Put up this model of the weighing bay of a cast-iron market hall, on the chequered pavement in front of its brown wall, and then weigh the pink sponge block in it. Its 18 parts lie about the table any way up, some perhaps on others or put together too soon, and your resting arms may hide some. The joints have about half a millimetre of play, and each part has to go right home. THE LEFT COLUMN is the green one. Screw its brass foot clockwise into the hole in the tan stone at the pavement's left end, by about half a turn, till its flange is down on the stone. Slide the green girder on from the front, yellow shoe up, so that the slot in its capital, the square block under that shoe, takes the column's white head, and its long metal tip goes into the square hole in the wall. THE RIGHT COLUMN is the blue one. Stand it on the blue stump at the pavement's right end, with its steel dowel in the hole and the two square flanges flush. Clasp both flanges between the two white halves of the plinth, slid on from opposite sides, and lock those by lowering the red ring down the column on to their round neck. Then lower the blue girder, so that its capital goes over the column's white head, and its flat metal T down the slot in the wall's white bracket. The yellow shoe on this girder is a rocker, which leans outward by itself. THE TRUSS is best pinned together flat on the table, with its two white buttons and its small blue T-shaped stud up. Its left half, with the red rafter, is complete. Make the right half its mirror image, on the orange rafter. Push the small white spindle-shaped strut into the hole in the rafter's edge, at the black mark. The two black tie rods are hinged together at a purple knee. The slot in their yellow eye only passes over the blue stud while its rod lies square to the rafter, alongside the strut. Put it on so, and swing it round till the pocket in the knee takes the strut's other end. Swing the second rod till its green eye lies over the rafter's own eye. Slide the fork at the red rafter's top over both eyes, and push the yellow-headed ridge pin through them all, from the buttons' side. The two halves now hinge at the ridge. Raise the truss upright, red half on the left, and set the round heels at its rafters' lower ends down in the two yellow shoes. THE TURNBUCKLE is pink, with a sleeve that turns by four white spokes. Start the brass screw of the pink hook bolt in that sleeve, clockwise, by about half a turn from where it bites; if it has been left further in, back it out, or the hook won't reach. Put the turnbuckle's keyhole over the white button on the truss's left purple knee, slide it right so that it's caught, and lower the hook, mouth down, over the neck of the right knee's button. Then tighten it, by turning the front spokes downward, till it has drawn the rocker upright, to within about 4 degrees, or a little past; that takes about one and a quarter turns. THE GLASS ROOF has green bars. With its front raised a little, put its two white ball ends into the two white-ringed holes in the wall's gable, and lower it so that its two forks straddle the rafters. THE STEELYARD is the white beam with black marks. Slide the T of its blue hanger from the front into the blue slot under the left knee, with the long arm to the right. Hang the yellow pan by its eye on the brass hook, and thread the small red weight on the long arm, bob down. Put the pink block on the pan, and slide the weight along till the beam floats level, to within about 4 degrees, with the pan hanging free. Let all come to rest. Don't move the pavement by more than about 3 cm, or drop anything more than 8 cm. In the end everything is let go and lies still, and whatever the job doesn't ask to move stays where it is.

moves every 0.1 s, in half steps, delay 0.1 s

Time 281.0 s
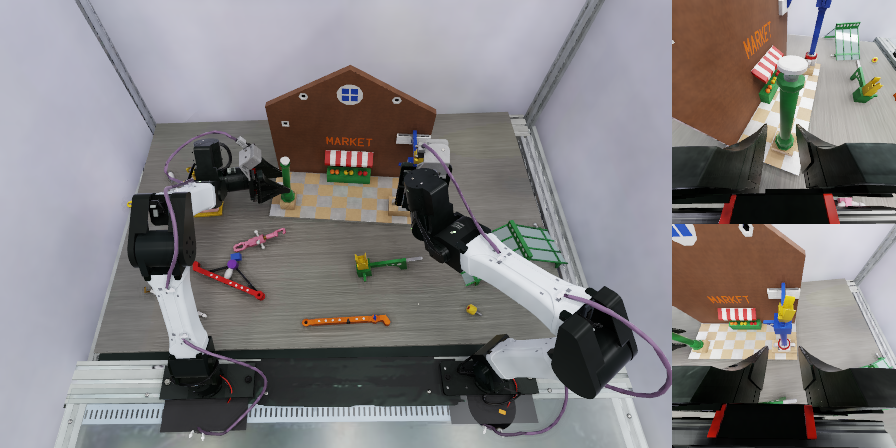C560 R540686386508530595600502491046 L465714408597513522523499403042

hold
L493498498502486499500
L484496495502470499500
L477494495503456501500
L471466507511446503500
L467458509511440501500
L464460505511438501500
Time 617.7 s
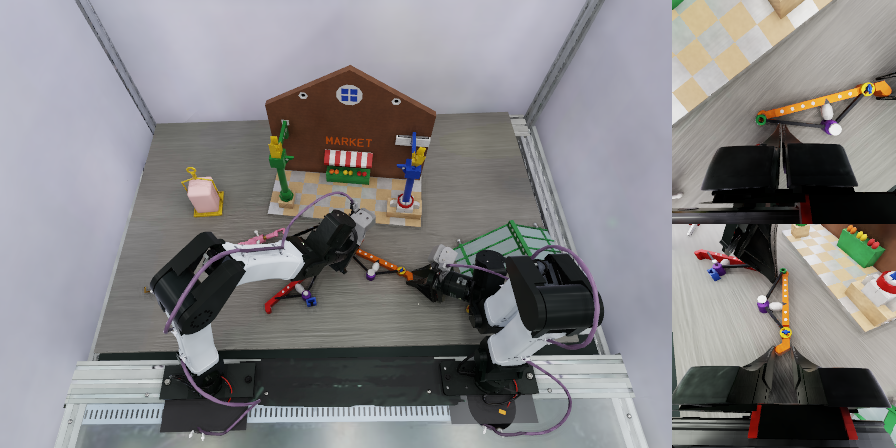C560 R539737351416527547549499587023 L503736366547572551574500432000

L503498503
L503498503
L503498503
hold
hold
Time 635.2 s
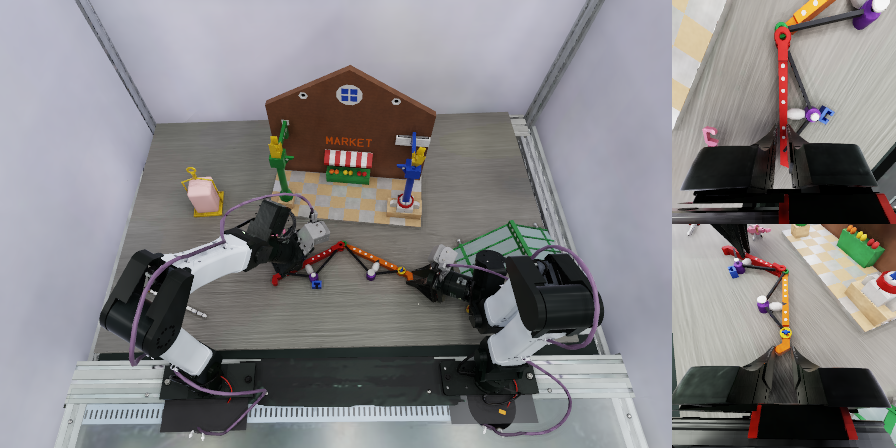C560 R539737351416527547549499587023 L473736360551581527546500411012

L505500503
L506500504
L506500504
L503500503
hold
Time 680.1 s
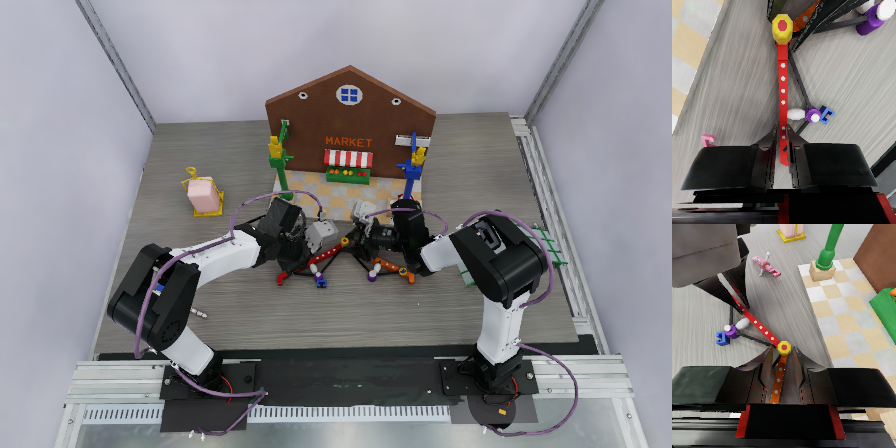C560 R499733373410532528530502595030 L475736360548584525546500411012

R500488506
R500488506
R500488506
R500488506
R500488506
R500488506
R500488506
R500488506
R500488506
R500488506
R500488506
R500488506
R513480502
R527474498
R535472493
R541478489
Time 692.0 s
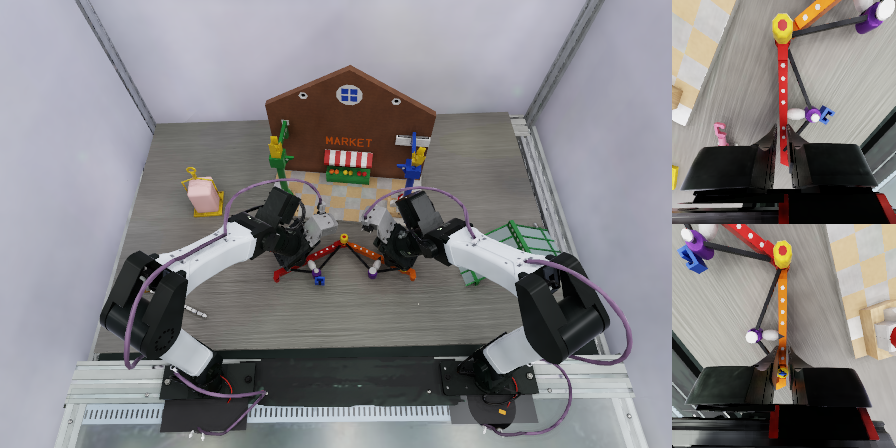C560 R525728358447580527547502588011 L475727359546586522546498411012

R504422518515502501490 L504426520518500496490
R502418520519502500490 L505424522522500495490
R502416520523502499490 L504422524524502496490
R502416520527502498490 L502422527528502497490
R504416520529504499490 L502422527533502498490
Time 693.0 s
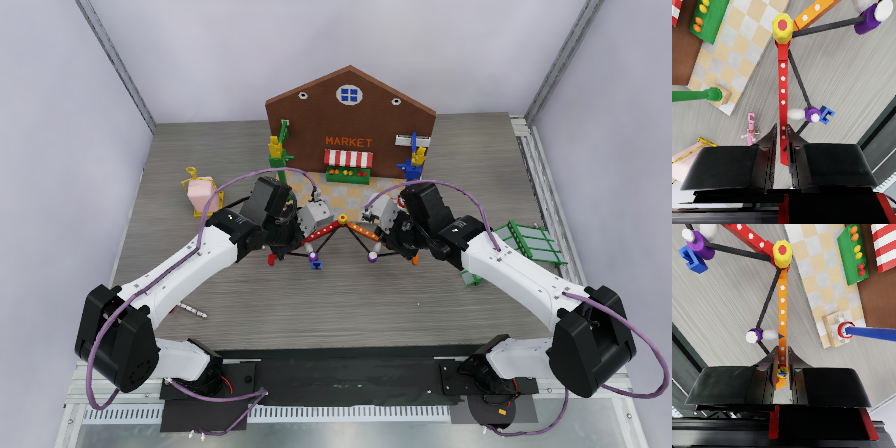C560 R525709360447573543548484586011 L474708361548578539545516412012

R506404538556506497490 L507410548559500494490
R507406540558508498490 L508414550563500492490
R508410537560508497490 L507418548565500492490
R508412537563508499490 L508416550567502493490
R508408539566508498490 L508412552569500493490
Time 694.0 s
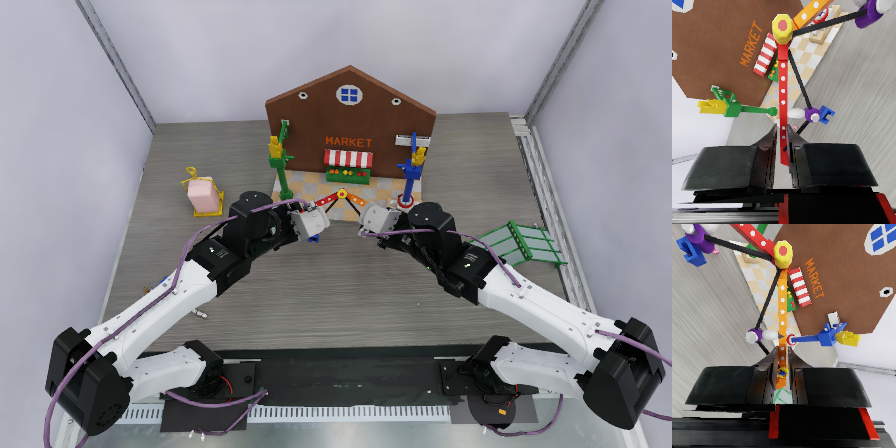C560 R525691368451541577546437563011 L474690370553546571540560431012

R504386539573508506490 L508384550577498486490
R503384537571506506490 L507382548577500484490
R502384533572504508490 L506380544575500484490
R502384531568504508490 L505380542573502485490
R499390530566504508490 L506386538571504486490
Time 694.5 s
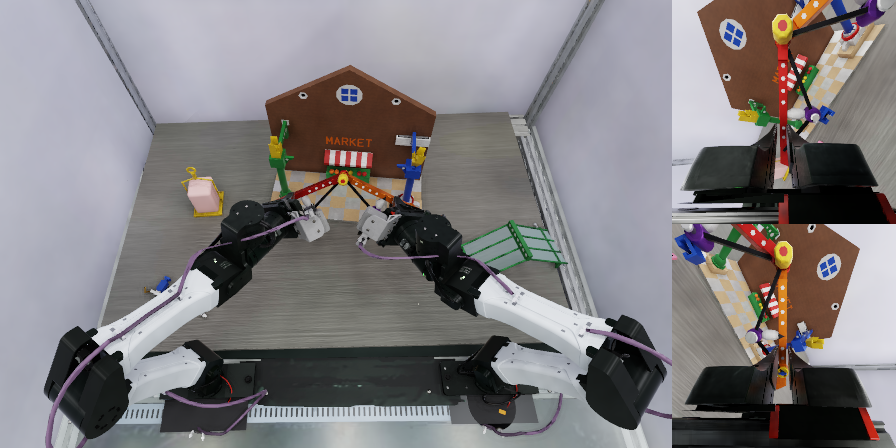C560 R525682373454516587546420539011 L474682377555521581540578452012

R500398527561504506490 L505396536567504485490
R502404525558502504490 L506402532563504486490
R500404521554500506490 L507402529558504485490
R500406519552498504490 L506402525555504487490
R497408516546496506490 L504406520551504488490
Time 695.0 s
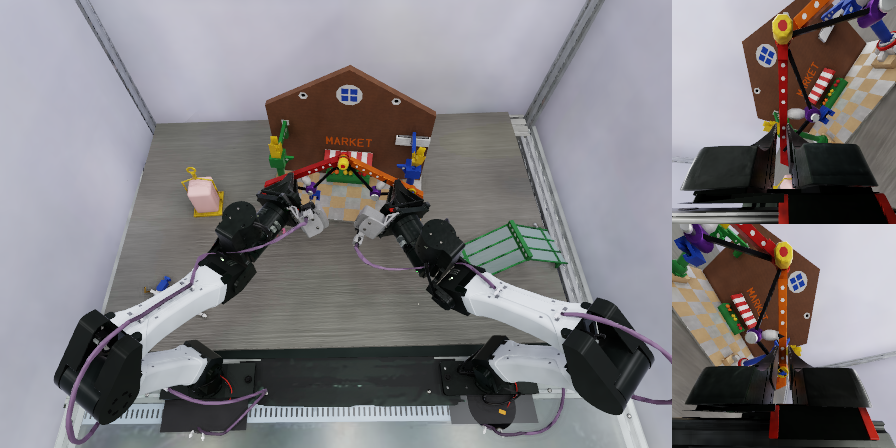C560 R526675379457494590546413516011 L475674384556500583541587473012

R496414514544494505490 L502412518547504489490
R496418514537494505490 L503416516541504489490
R498420513535494504490 L503418516537504490490
R497420511531494505490 L504418513532504490490
R497416511529494505490 L505414515532504490490
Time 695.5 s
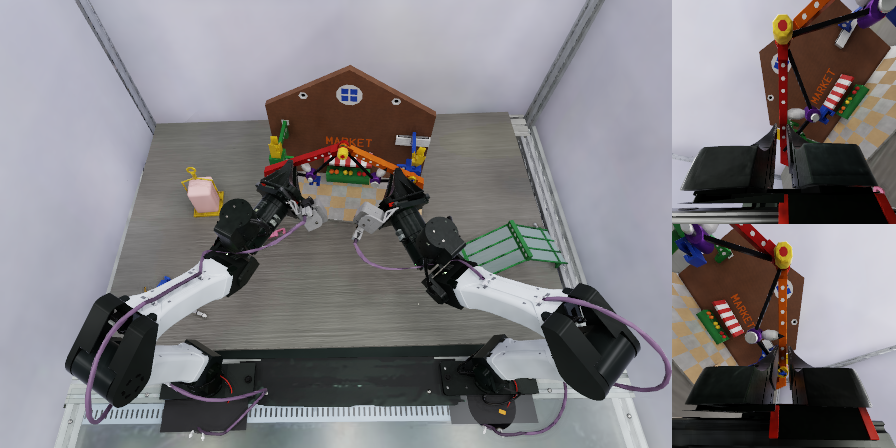C560 R526670383457483589545411505011 L475669388557489581542589483012

R495414512525494507490 L502412514530502488490
R494414514523494505490 L500412515528502489490
R494416513521494506490 L500416513524500490490
R494422514518494505490 L500422513522500491490
R496432514516494503490 L500432515520500491490
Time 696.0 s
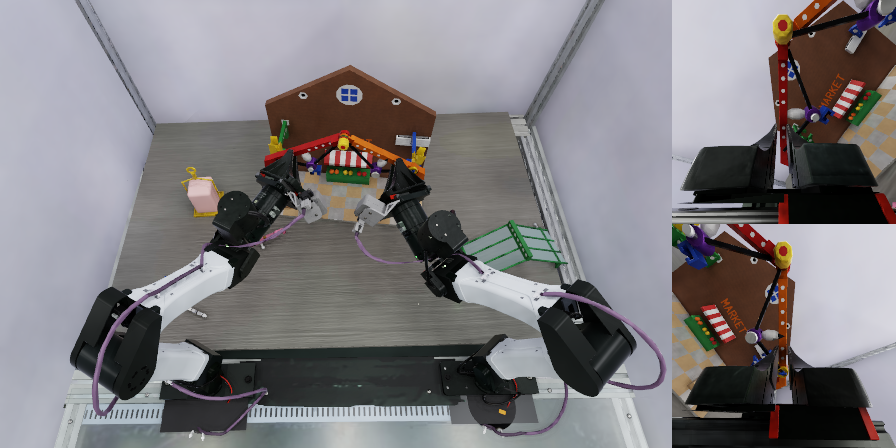C560 R526665385457478588546411501011 L475664391558484580543589487012

R496440514515496501490 L500442515517500493490
R495446512513496500490 L500448515515500493490
R495446512513496500490 L500448513515500493490
R495446510513496500490 L501448510515500493490
R495448510513494502490 L501450510515500493490
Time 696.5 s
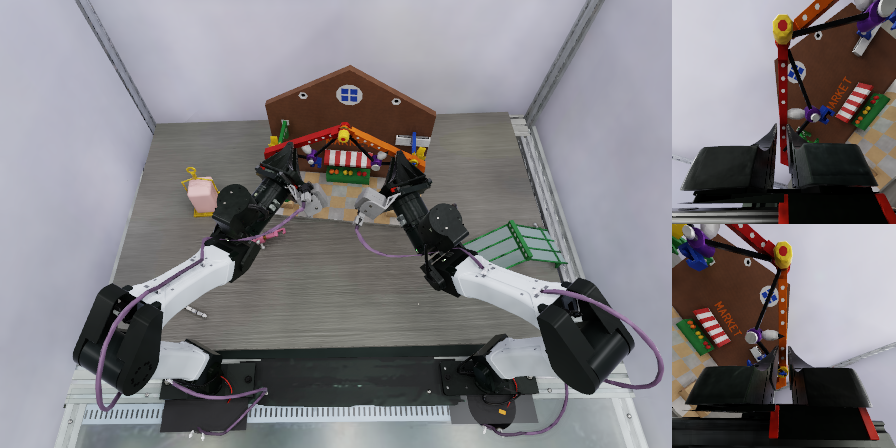C560 R526662387457477587547412499011 L476661393558482580543589489012

R497450509513496500490 L501452508515500493490
R497452509511494501490 L501454508515500493490
R496450508513496500490 L501452508515500493490
R496450506513496502490 L501450508515500493490
R496450506513496502490 L500452506515500493490
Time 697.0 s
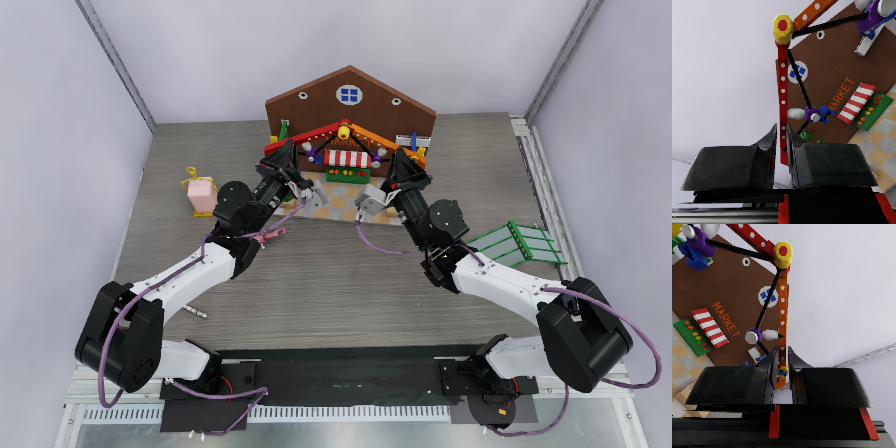C560 R526662389457477587546411499011 L476660394557482580543589489012

R495452504513496502490 L500452506515500493490
R495450504513496502490 L501452504515500493490
R497450503513496502490 L501452504515500493490
R496450501513496502490 L501450504517500493490
R496450501513494502490 L501452502517500493490
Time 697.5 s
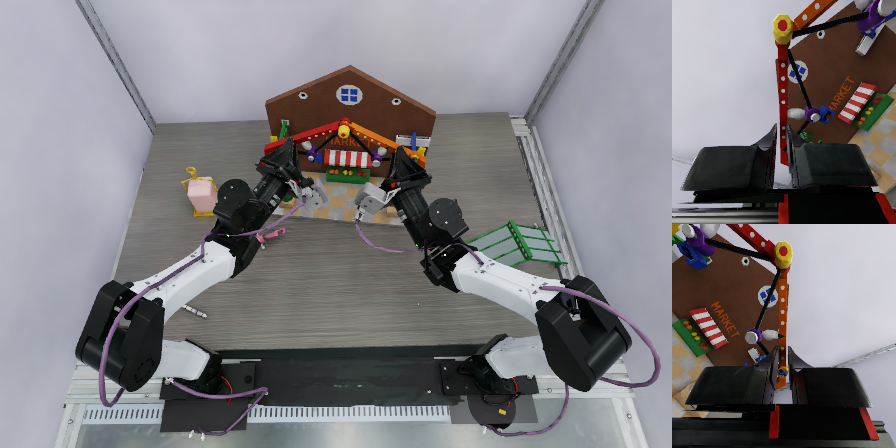C560 R526662389457477587546411499011 L476660395557483580543590489012

R494450502513494502490 L501452502517500493490
R494450502513494502490 L501452502517500493490
R494450502513496502490 L501452502517500493490
R494450502513496502490 L501452502517500493490
R494452500513494502490 L501454502515500493490
R494454500511494503490 L497456499515500493490
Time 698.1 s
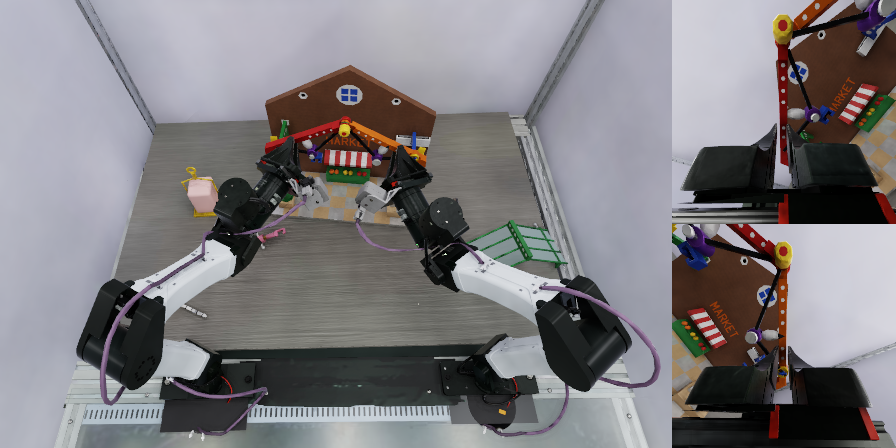C560 R527661390458477587546411499011 L476660395558482580543590489012

R493456498511494501490 L497460497513500494490
R491458499511494501490 L495464497513500494490
R491458499511494501490 L495464497513500494490
R491460499511494501490 L494464496513500494490
R491460499511494501490 L494464496513500494490
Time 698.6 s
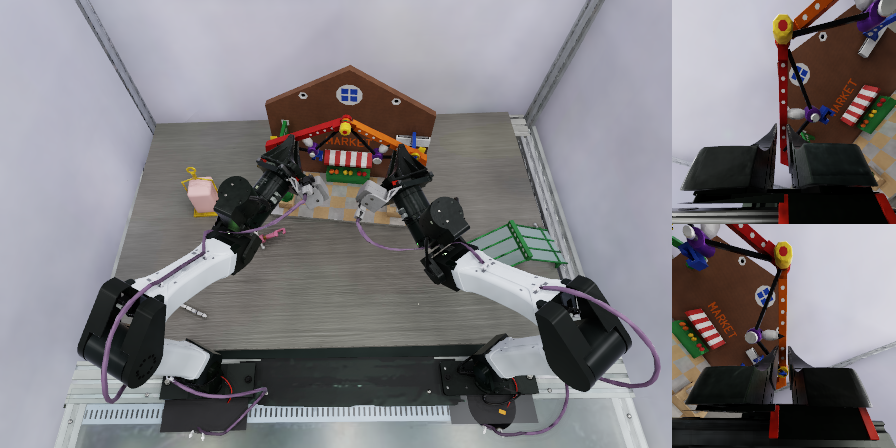C560 R527661390458476587547412498011 L476659396558481579543590490012

R491460499511494501490 L494464496513500494490
R491460499511494501490 L494464496512500492490
R493460498511494501490 L496464495512498492490
R491462499511494501490 L496466495510498493490
R493470498508496499490 L497474497509498495490
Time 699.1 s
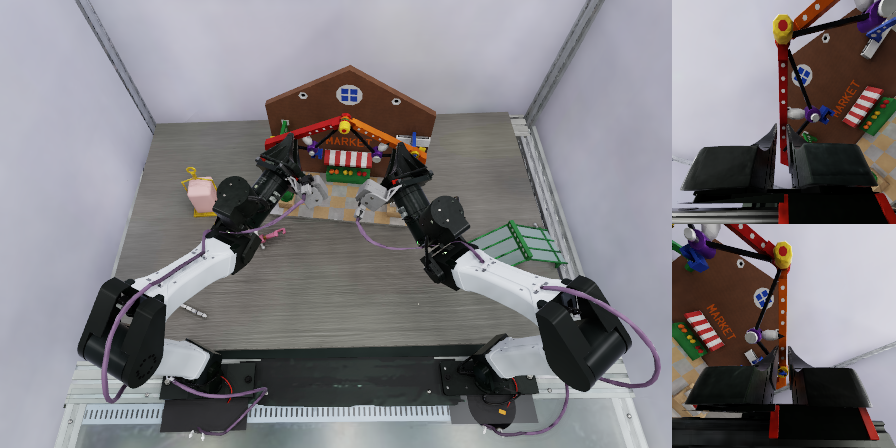C560 R526659390457475587547412498011 L476657396558479579544589491012

R495476497506496500490 L495480497507498496490
R495478497506496500490 L495482497505498496490
R495478497506496500490 L495482497505498496490
R495480497506496500490 L495484497505498496490
R495480497506496500490 L495484497505498496490
R495480497506496500490 L495484497505498496490
R495478497506496500490 L495482497505498496490
R495478497506496500490 L495484497505498496490
R495480497506496500490 L495484497505498496490
R497482497506496498490 L495486497
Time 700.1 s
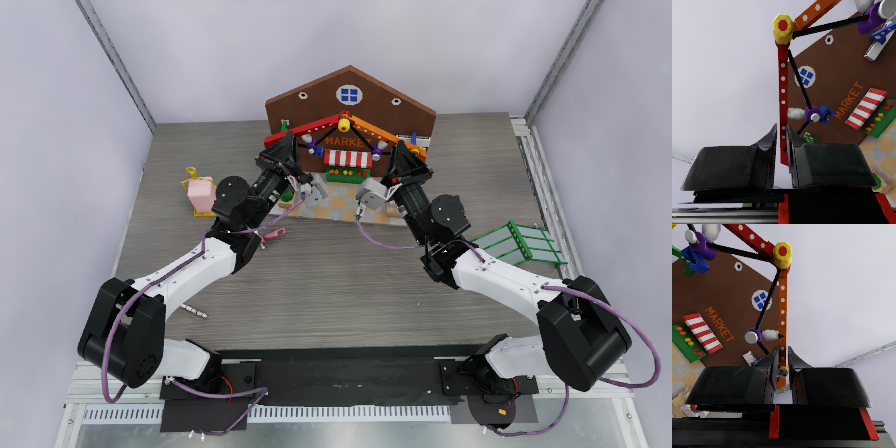C560 R526658390457474586548412497011 L476656396558478578544589493012

R497484497506496498490 L495486497
R497484497506496498490 L497488497
R497484497 L497488497
R497484497 L497488497
R497484497 L495488497
R497484497 L495488497
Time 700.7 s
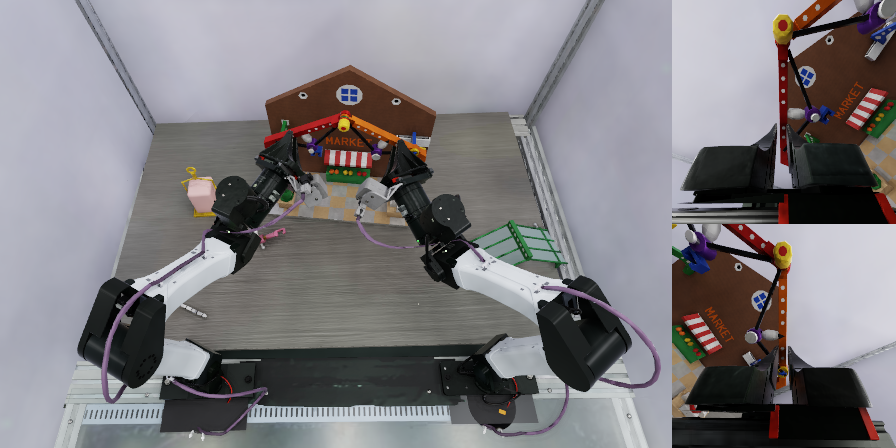C560 R526658390457474586548412497011 L476656396558478578545589493012

R497484497 L495488497
R497488497 L496490499
R497490497 L496490499
R497492497 L496492499
R497492497 L496492499
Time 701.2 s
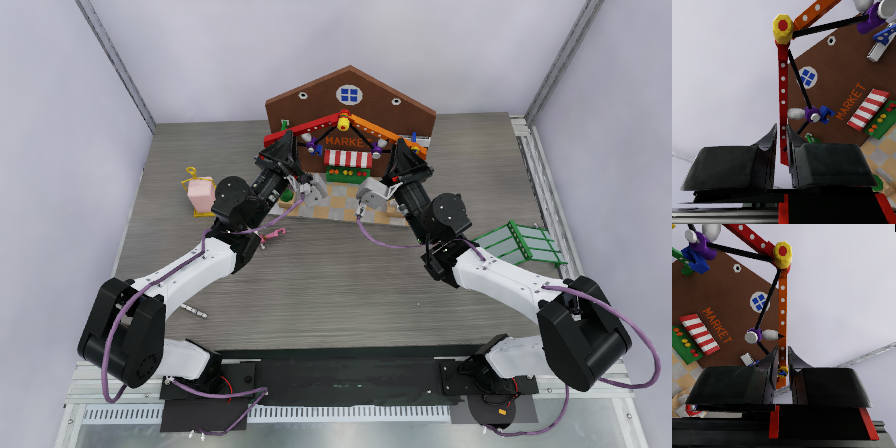C560 R526657390456473586547412496011 L476655395557476578545589494012

R497492497 L497492499
R497492497 L497492499
R497492497 L497494499
R499494496 L497494499
R499496498 L497496499
R501496497 L497496499
R501496497 L497496499
R500498500 L498496501
L497498503
R501498504 L498498507
R501500508 L499500511
R500504515 L501504516
R500508519 L502510520
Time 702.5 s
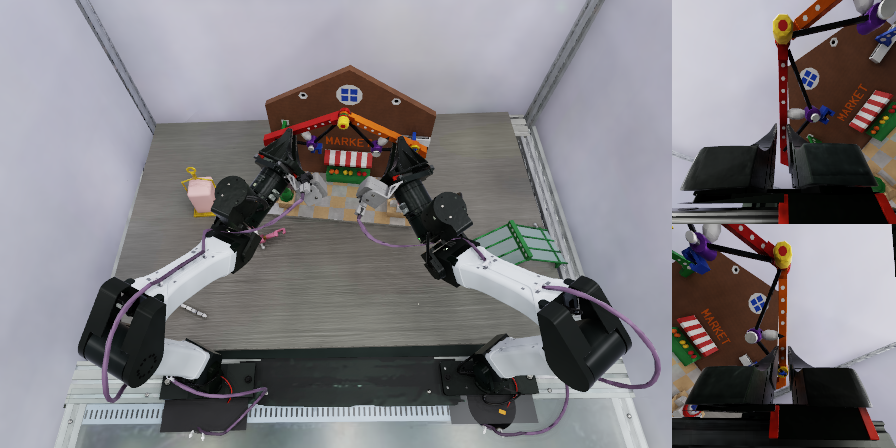C560 R526655391456472585547412495011 L476654396557475578546589495012

R499514523 L504514524
R499514523 L504514524497502499490
R499512523 L504510524
R499508521 L504508524
R497506516 L503504516
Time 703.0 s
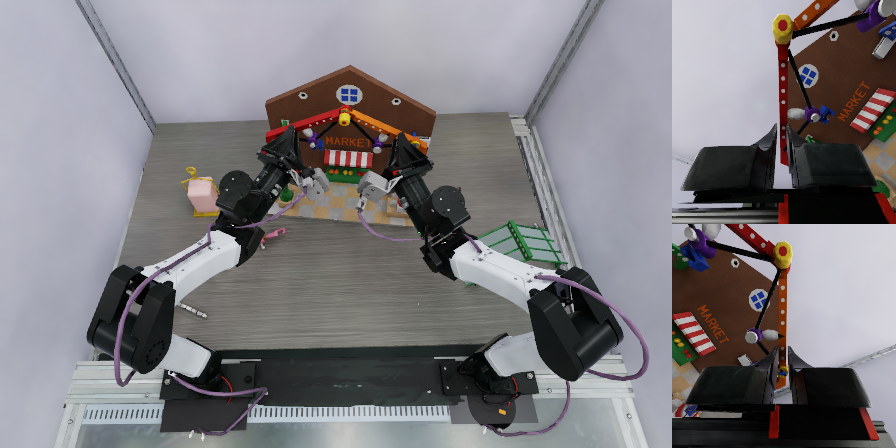C560 R527658395456473586545411496011 L476657400557476579545589494012

R498504513 L505504515
R498504513 L504504513
R500504513 L504502513
R497506511 L504504513
R497506511 L504506513
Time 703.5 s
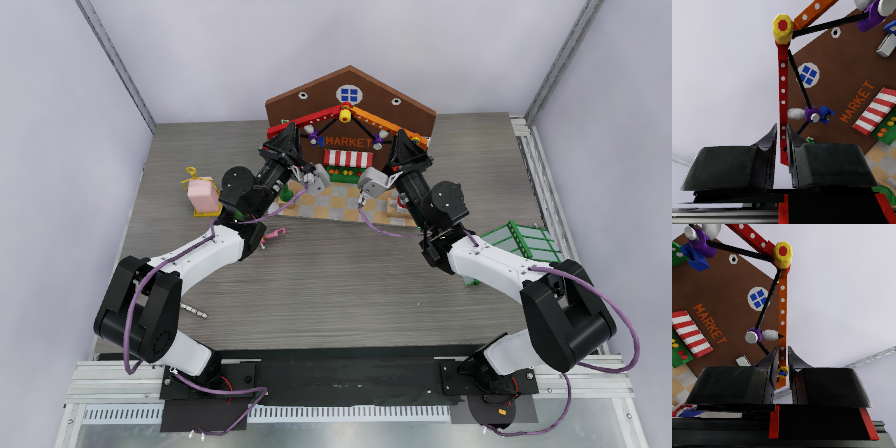C560 R527658398456473585545411495011 L477658403557476578545589495012

R499506511 L504504511
R499504509 L503504510
R497504505 L502504506
R497504503 L501502504
R497504503 L501502502
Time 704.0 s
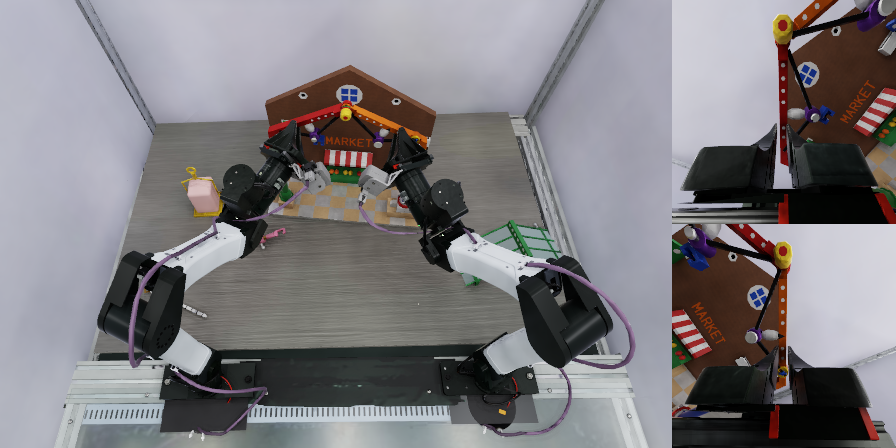C560 R527659399456473585545411495011 L477658405557476578545589495012

R499504503
R499504503
R499504503
R499504503 L503504501
R499504503
R499504503
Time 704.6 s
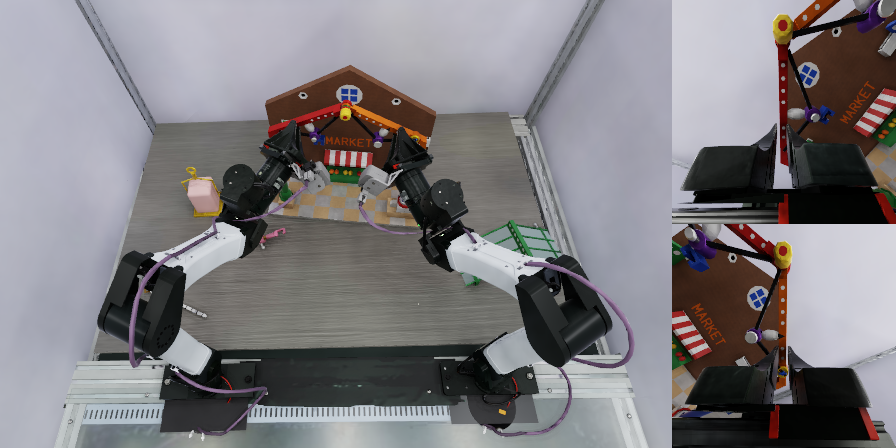C560 R527659399455472585545411495011 L477658405557475578546589494012

hold
hold
hold
hold
hold
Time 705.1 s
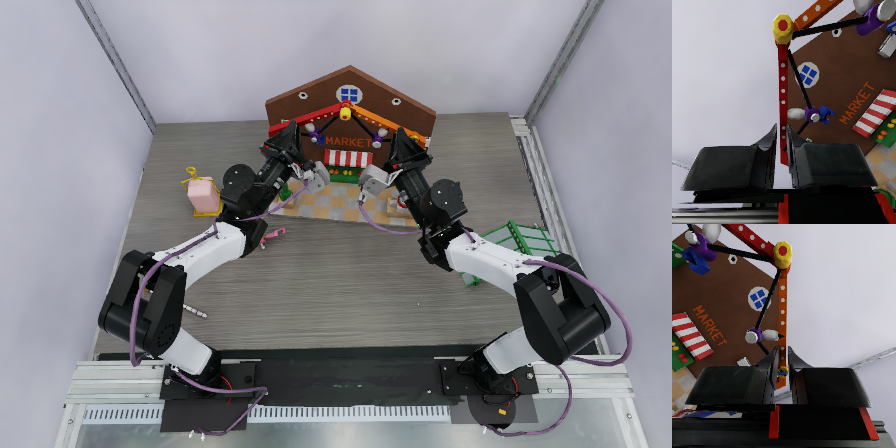C560 R527659400455472585547412495011 L477658405557475578546588494012

R502502499 L500502500
R500504500 L498506501
R500508500 L499508503
R500510500 L498510501
R500510500 L498510501
R501510497 L500510500
R501510497 L499510498
R501508497 L499510498
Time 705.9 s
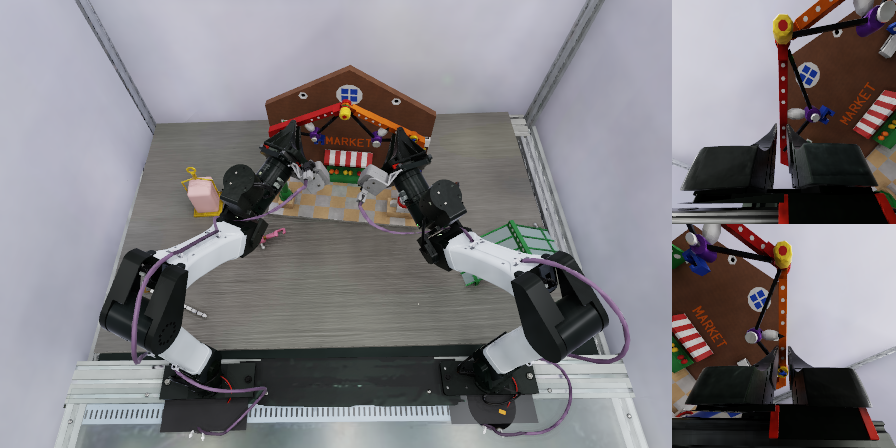C560 R527659400455471585547412495011 L477658405557474578547588495012

R501510497 L499510498
R501510497 L499510498
R501510497 L499510498
R501510497 L499510498
R501510497 L499510498
R501510497 L499510498
R501510497 L499510498
R501510497 L499510498
R502510499 L499510498
R502506499 L498508501
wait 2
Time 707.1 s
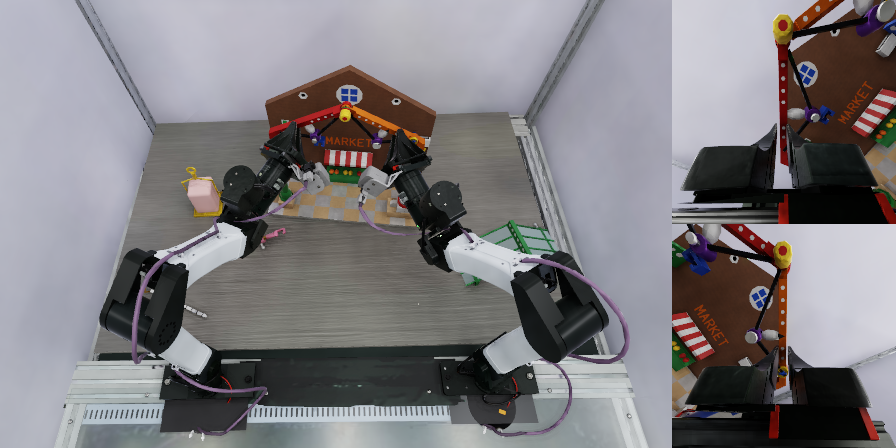C560 R527661400455472585547412495011 L477659405558475578546588494012

hold
R500502500 L500502500
R500504500 L500504500
R500504500 L500504500
R500506500 L498508501
R500508500 L500510500
R500510500 L498512501
R500512500 L501512502
R501512502 L501512502
R503512501 L501514502
R503514501 L501514502
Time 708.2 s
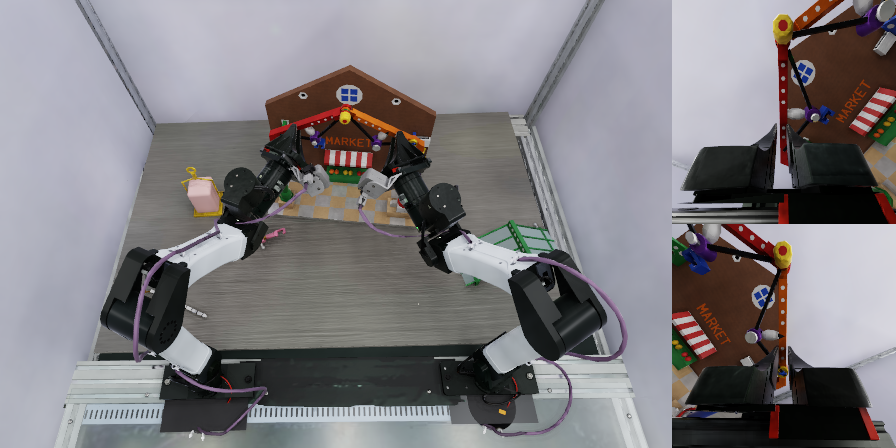C560 R527662400455472585547412496011 L477661405558476578546588494012

R502516499 L501516502
R501514502 L501516502
R501514502 L499516503
R501514502 L499516503
R501518502 L499518503
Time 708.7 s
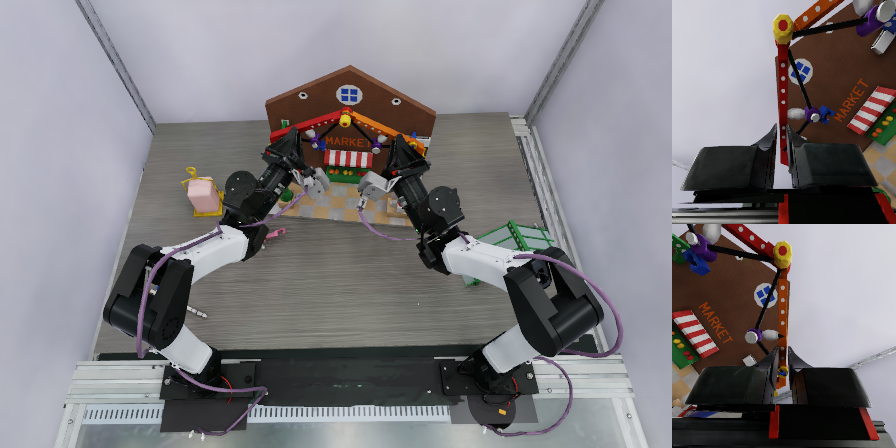C560 R527664399455471585547412495011 L477663405558475578546588494012

R501522502 L499522503
R501524504 L499526503
R501526504 L499528504
R501524504 L499526504
R501518504 L499518504
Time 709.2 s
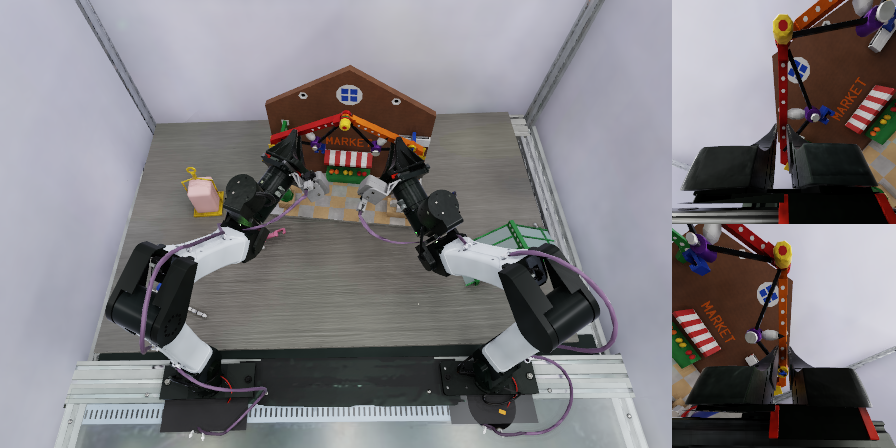C560 R527666399455471585547412495011 L477665405558475577546588494012

R501514502 L499516503
R501512502 L499514503
R501514504 L501516502
R501512504 L501512502
R503510503 L501510502
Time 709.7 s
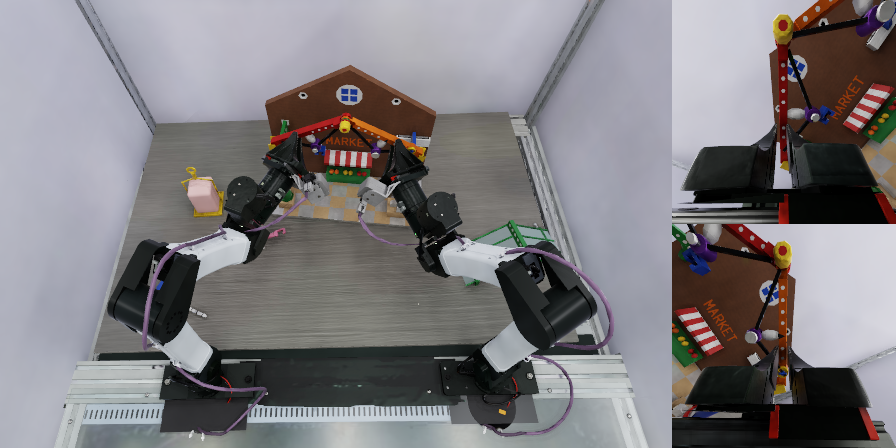C560 R527668399455471585547412495011 L477667405558475577546588494012

R503508503 L499510503
R503508501 L497510505
R501508504 L497510505
R501508504 L499510503
R501508504 L501510502
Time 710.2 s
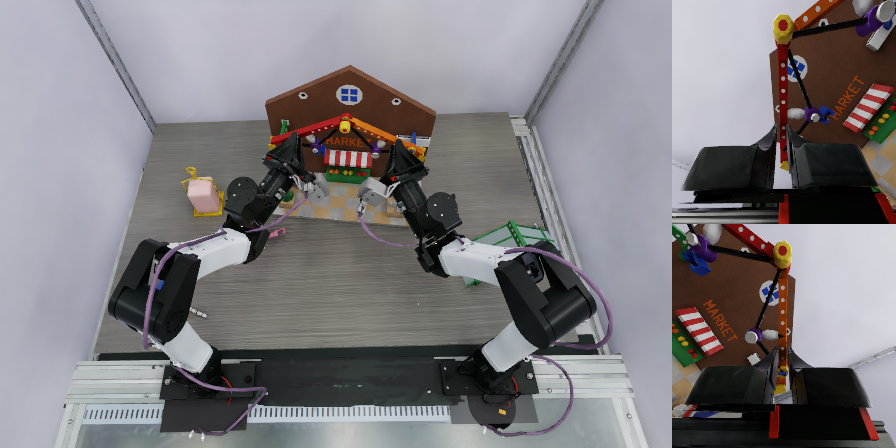C560 R527668399455471585547412495011 L477667405558474577546588494012

R503508503 L501510502
R503508503 L499510503
R503508503 L497510505
R503508503 L497510505
R503508503 L497508503
R501508502 L499508503
R501508502 L499508503
R503506503 L499508503
R503508503 L499508503
R503506501 L499508503
R503504501500500500514 L499504503498498501514
R502500499500500500511 L499500503500500500511
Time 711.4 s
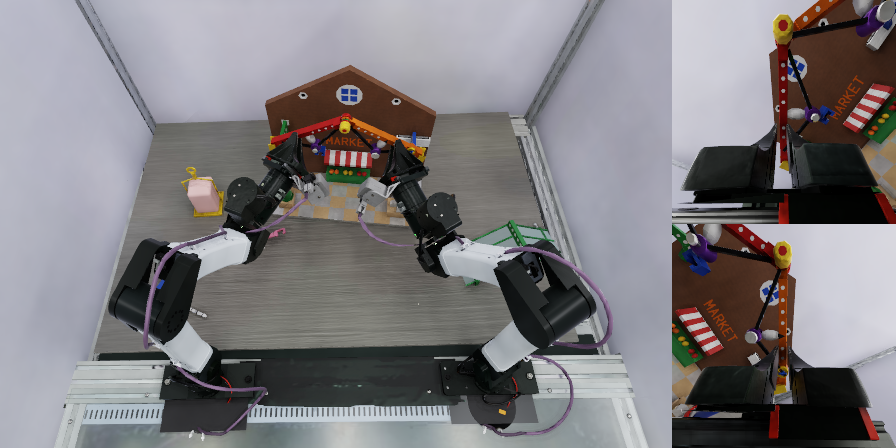C560 R527668399455471585547412495011 L477667405558474577546588494012

R502498499500500500510 L499498503500500500509
R506498500 L501504502
R509498501 L501508502
R509498503 L501506502
R511498503499506503500 L501506504
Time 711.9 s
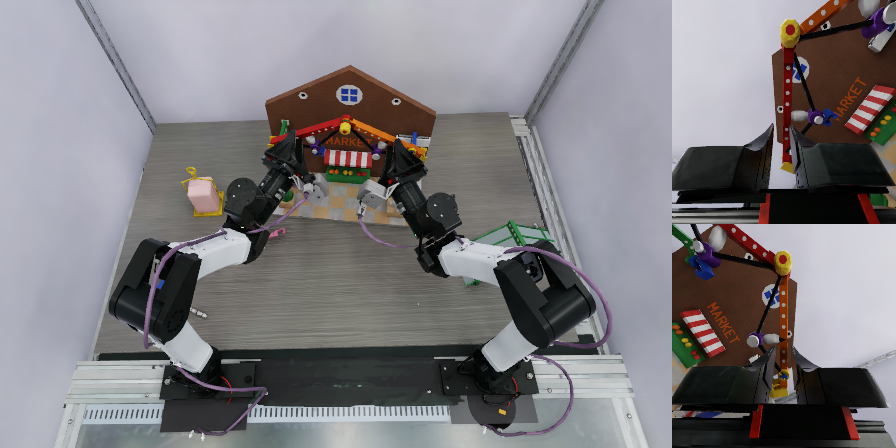C560 R525668399453471583547412496022 L477666405558473577547588496022

R511498503499506503500 L501506502
R511498503499506503500 L501506502
R511498503499506503500 L499506504
R511498503499506503500 L501506504
R509498503 L501506504
R509498503 L501506502
R509498501 L501506504
R509498501 L499506504
R509498501 L501506504
R509498501 L499506504
R509498503 L501506502
R509498501 L501506502
R507498502 L501506502
R507498502 L501506502
R507498502 L499506504
R504498501 L501506504
R507498502 L501506504
R507498502 L501506502
R504498501 L499506504
R504498501 L499506504
R504498501 L501506502
R504498501 L501506502
R504498501 L501506504
R504498501 L501506504
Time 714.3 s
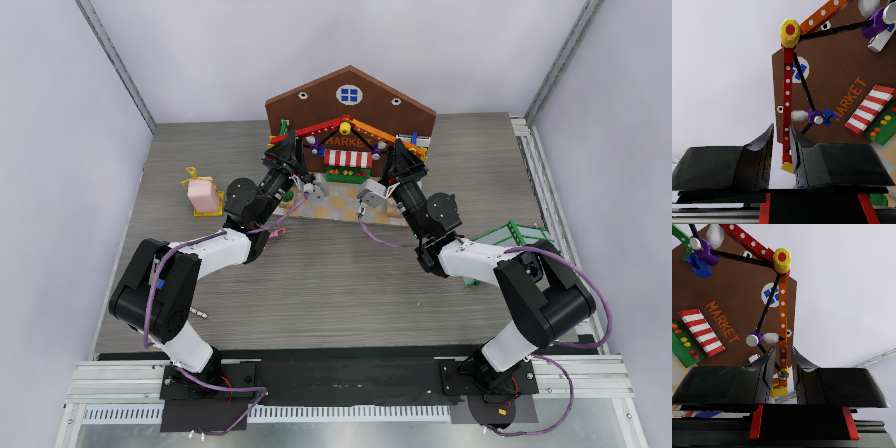C560 R526668399454471584547412495022 L477666405558473577547588496022

R504498501 L501506502
L501506502
R506502486 L494510489
R510506472 L486512477
R514508460 L480516464
R515506455 L478512457
R511498469 L483502468
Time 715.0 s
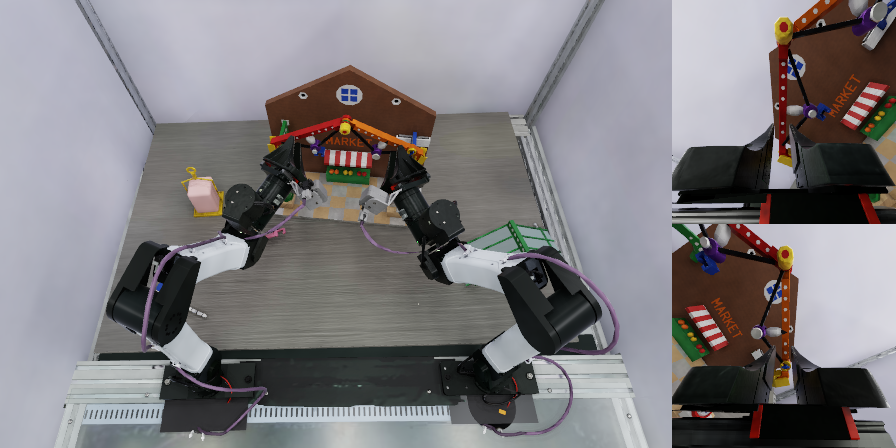C560 R527670395454473584547412497022 L475668401558473577547588495022

R510494472 L484502471
R510494474 L486510475
R512498471 L486518475494500502500
R508494479 L488514481494500502500
R505492484 L489510485
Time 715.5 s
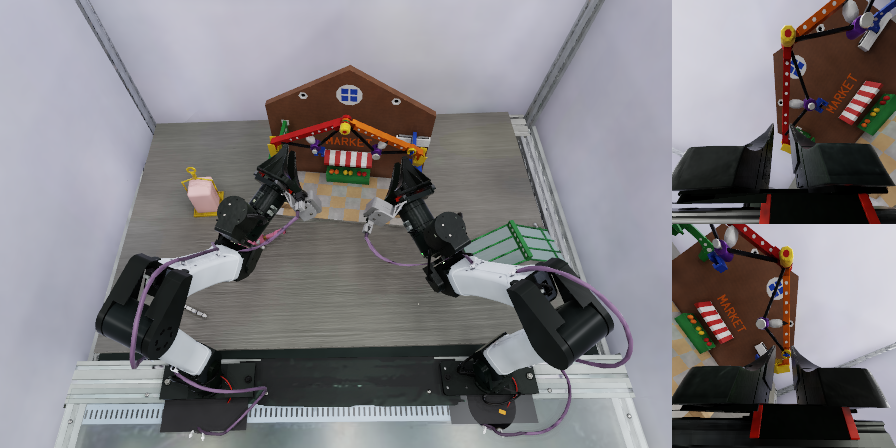C560 R529672390454473585547412497022 L473668396558472577547588497022

R505494484 L489512485494500502500
R507496481 L486514483492500502500
R507494477 L486514483492500502500
R508492479 L486514483494500502500
R505492484 L488518489492498502500
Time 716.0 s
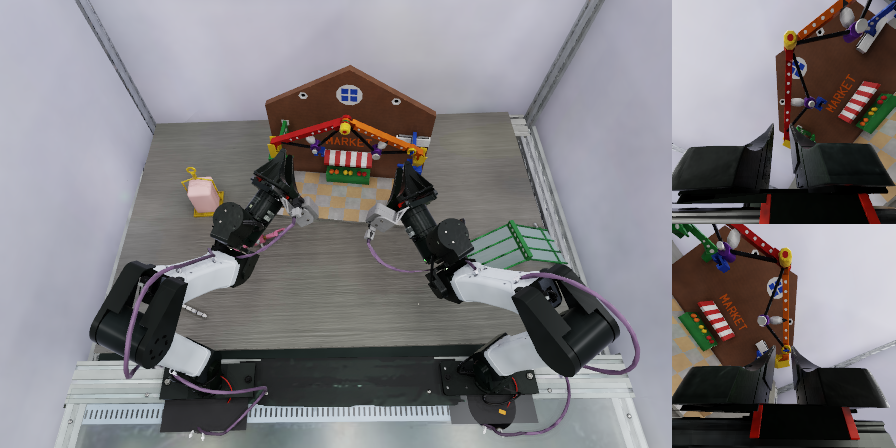C560 R530672387454473585547412497022 L472667393558471576548588497022

R503494491 L490520495492498502500
R501494496 L492516501492498502500
R501494497 L492514501492498502500
R501494497 L492514501492498502500
R501494497 L492514501492498502500
R501494497 L492514501492498502500
R501494497 L492514501492498502500
R501494497 L492516501492498502500
R501496497 L494516502492498502500
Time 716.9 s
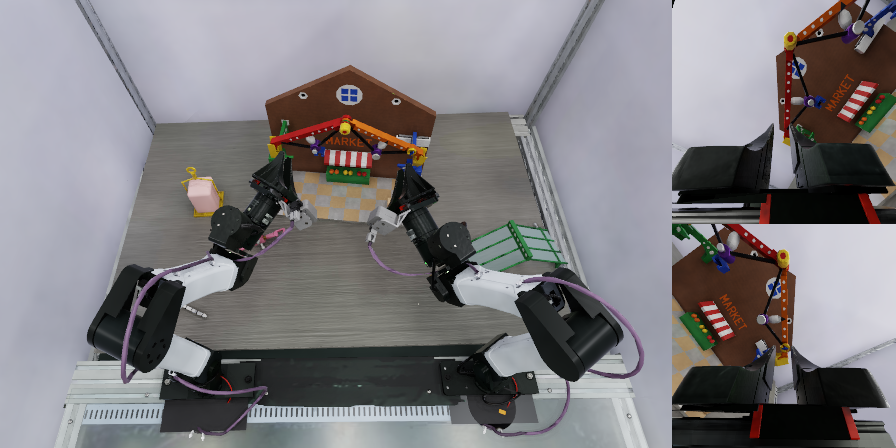C560 R530672386455472585548412497022 L471667391558470576548588498022

R501496497 L497520503490500503500
R501496497 L499520504490500503500
R501496497 L499520504490500503500
L499518504492500502500
L499518504492500502500
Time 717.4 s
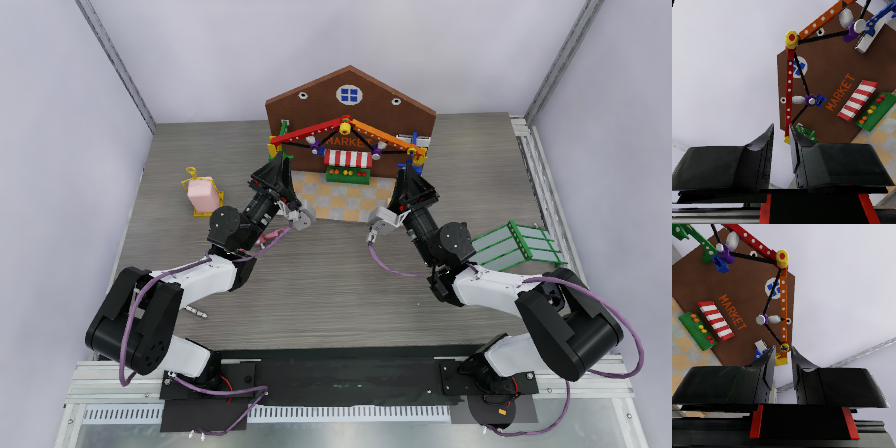C560 R531672385455471584548412496022 L471667391558471576548588497022

L499518504492500502500
L497518505492500502500
L497518505492498502500
L487530500482498514526
L480544496470498524526
L470556491460498534519
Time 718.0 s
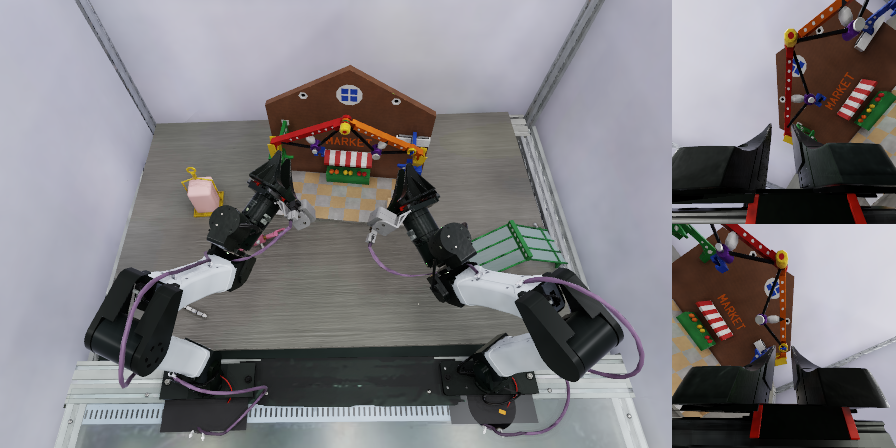C560 R531671385455471584547412495022 L470668391558473577547588495038

L469570489456500539500
L472590492446502542500
L473600496442504542500
L473594494441506538500
L471588488442508535500
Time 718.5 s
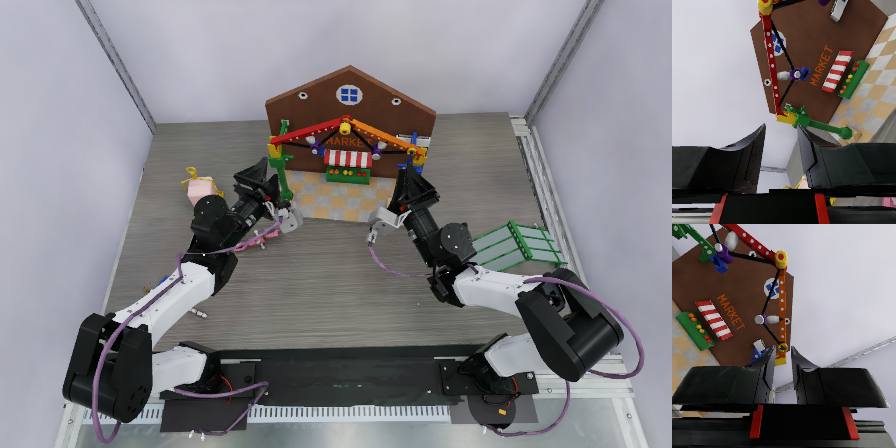C560 R531671385455471584547412495022 L462675389559500581532592476047

L471586482441512532500
L469584476440512528500
L470582472438514522500
L471582467437516518500
L472586465435516513500
